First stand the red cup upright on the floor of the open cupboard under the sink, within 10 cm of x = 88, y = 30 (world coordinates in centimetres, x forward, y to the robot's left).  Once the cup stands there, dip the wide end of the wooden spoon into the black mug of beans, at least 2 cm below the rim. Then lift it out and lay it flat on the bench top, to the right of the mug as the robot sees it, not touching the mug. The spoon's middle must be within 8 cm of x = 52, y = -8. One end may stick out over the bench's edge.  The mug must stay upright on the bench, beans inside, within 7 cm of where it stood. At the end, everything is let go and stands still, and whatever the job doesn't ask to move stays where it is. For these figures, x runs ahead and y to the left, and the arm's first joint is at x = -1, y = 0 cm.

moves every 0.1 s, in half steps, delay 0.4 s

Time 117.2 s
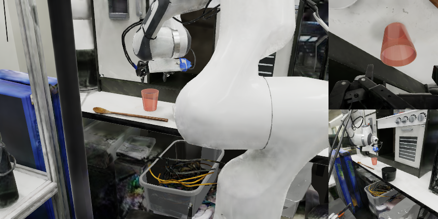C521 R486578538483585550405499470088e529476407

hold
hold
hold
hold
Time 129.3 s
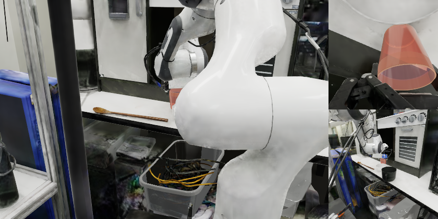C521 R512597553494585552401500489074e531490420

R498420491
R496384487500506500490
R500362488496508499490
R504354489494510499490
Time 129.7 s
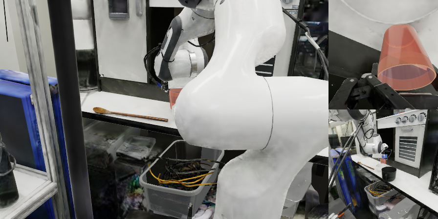C521 R512596553494585553400499490074e531489419

R515390515494512499490
R522432541494512501490
R522472551494510501490
R525500570496510501490
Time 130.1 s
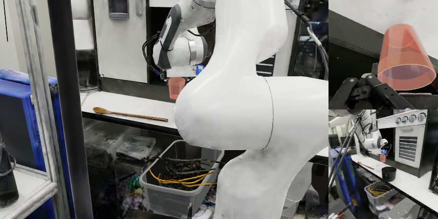C521 R511580554496583555400500494074e531484416

R523514586495510503490
R518518583495510503490
R517516589497508504490
R513512586497508504490
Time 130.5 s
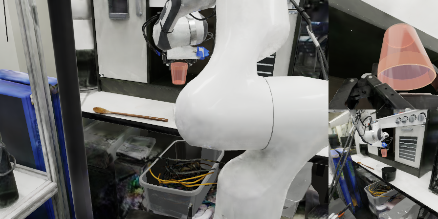C521 R515569560500584554400501499074e530484415

R512508580497508504490
R509506567497506504490
R505510556497506504490
R505516546
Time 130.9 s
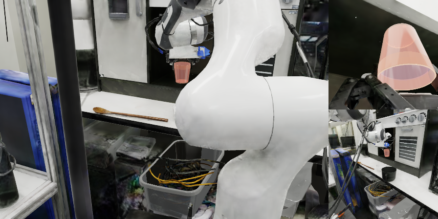C521 R519572570503584554400501504074e530493422

R502518539
R503516533
R503512525
R501512516
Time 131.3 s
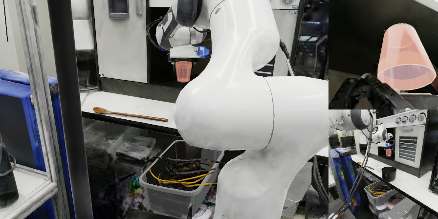C521 R521573578504584554400501507074e530502427

R500514510
R499518504
R500518502
R500512502
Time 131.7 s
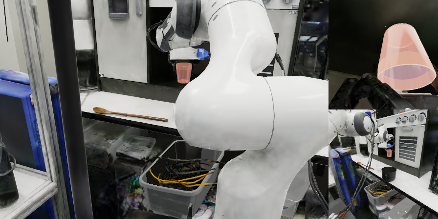C521 R521575582505584554400501508074e530508430

R500508502
R500508500
R500508500
R500508500
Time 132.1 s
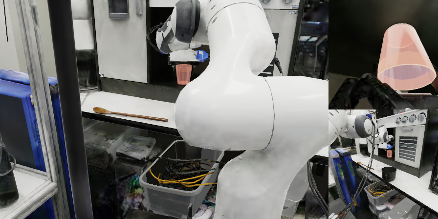C521 R521577582505584554400501508074e530510430

R500508500
R500508500
R500508498
R500508498
R498506498
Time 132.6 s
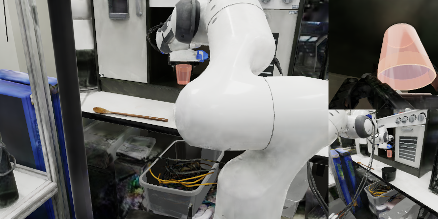C521 R521577582504584554400500508074e530510431

R498506498
R500506498
R500506498500500500514
R500506498500502500514
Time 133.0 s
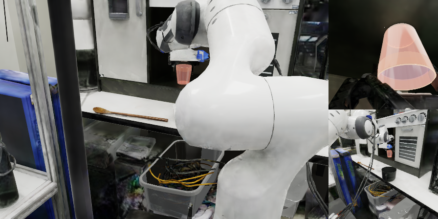C521 R521577583504585553400499508074e530511431

R500506498500502500514
R500500498500502500507
R502488500
R504480503
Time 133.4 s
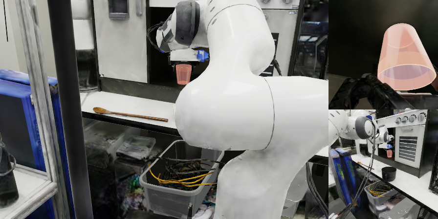C521 R521578582503585553400499507081e530512431

R504482503
R502486500
R500490498
R501494496
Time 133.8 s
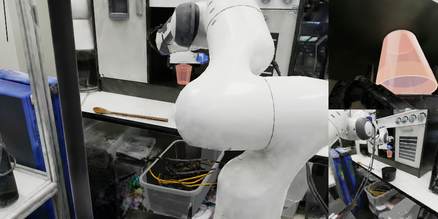C521 R521580582504585552400500507088e530512431

R501498496
R501502496
R501504494
R501504494
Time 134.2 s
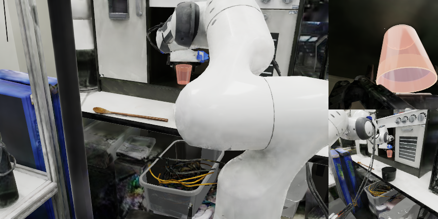C521 R521578583504585553400499508088e530512431

R501504494
R501504496
R501502496
hold
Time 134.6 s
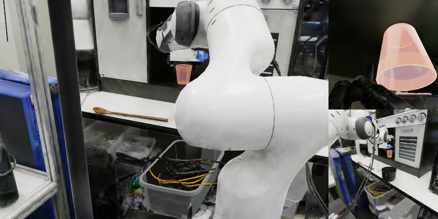C521 R521578583504585553400499508088e530512431

hold
hold
hold
hold
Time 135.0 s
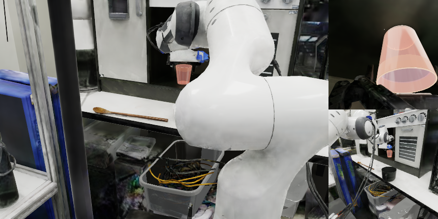C521 R521578582504585552400499508088e530512431

hold
hold
R500492492
R498486481
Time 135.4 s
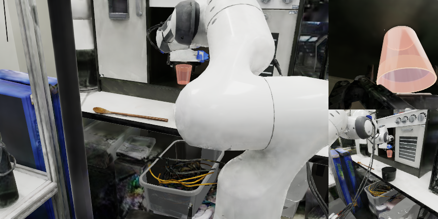C521 R521578582504585552400499508088e530510431

R498480471
R497476463
R498472451
R496472440
R493476421500496498500
R489480404498492498500
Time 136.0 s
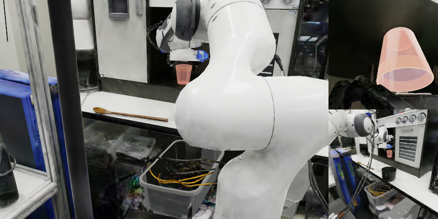C521 R521576580504585553400499508088e530506429

R488486396496492497500
R477496391493478494500
R467504391491466494500
R468506418493468494500
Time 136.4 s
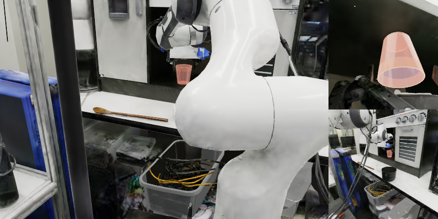C521 R520573572503585553400499507088e530495423

R466510428493460494500
R466514436491454494500
R460518437489446494500
R455518438489444494500
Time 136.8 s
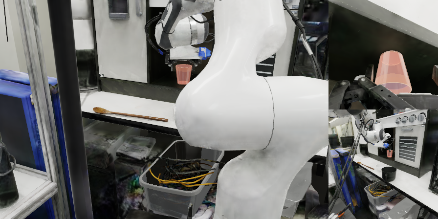C521 R517573558501587549400502498088e531485416

R453518438489442494500
R452516435487442493500
R452516435487442493500
R454514436485442493500
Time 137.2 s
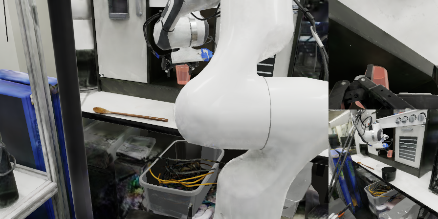C521 R513577549495590544403505477088e534480412

R456512436487442495500
R455512438487442495500
R455510440487444495500
R455510440487444495500
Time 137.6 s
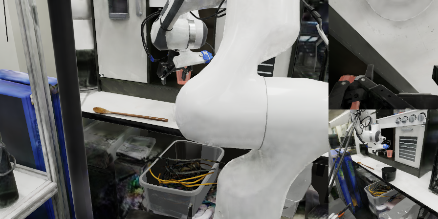C521 R506582538489593535412507452088e536478410

R455508442487444495500
R458506447488446498500
R469500463492458498500
R473498470494462501500
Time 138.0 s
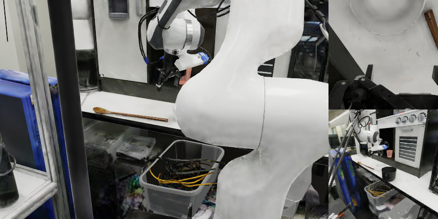C521 R500586528485596524428506431088e537477408

R476496477494466501500
R478494479494468501500
R479492483496472501500
R483490493498476502500
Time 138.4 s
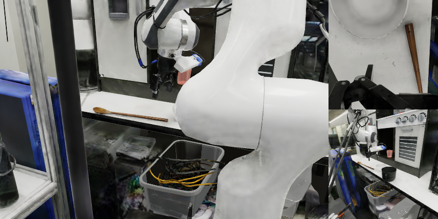C521 R495589520484598515444504417088e537476408

R486490497500480502500
R488488498500480502500
R488490498498480502500
R486490497498480502500
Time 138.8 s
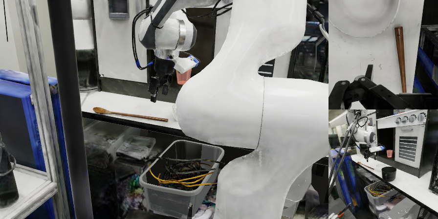C521 R493591515484598509455501411088e537476408

R488488500498480502500
R491488504500484502500
R492486511502488502500
R495486513502490502500
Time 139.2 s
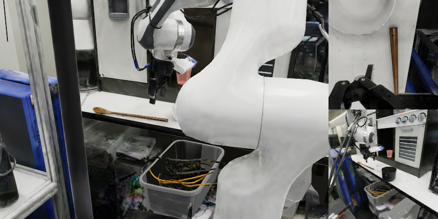C521 R492592513485599506460500408088e537476408

R495486515504492503500
R495486515503492505500
R495484515503492505500
R495486515501494504500
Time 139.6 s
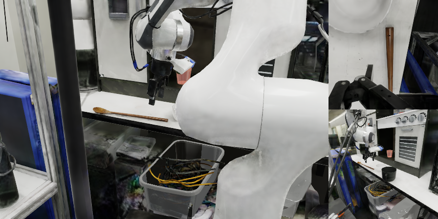C521 R491592511485599505463499407088e537476408

R497490514
R496494511
R494498509
R495502505
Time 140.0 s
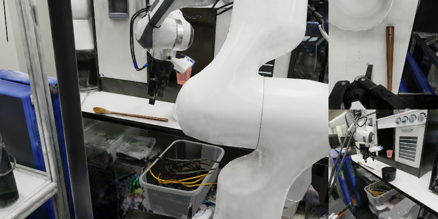C521 R491591512484599505466500406088e538476407

R495504503
R495506503
R498504502
hold
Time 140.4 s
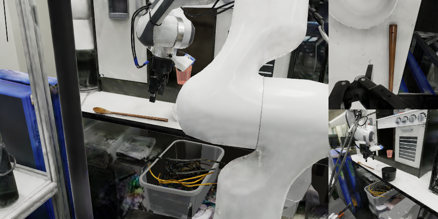C521 R491589513484599506467500406088e538476408

hold
hold
hold
R487512505500500500493
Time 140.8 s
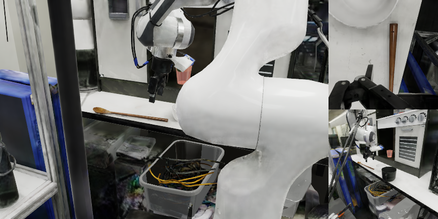C521 R491590513483598505467499406088e538477408

R475526511500500500493
R457548520500498500483
R449562529502498498487
R452564535503498496491
R464564536505502497485
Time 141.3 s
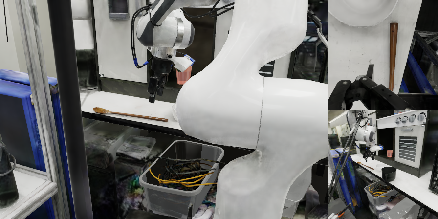C521 R490591513483598505467499406081e538478410

R477556534505504497485
R488550530505506497489
R492540527505506495500
R495530524507506495500
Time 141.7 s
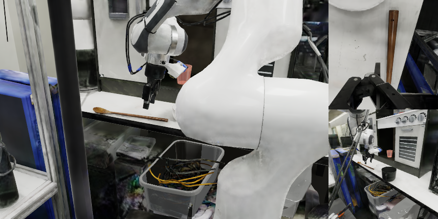C521 R482599515482598502471497404064e536483414

R496526520507506495491
R499524516507506495491
R501524515507506495494
R501524515507506495500
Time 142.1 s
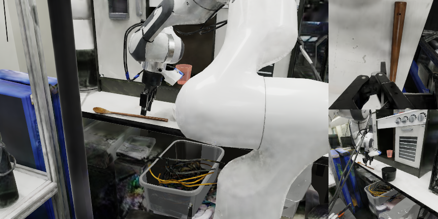C521 R480605517482598502471496404053e535487418

R501524515507506495500
R501518515507506495500
R501514515507506495500
R501508515507506495500
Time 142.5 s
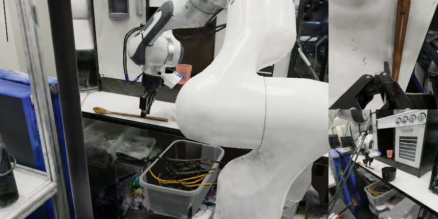C521 R480607517481598502471496404043e535489419

R501506515505506495500
R502506513505506495500
R502506513505506495500
R500506510505504497500
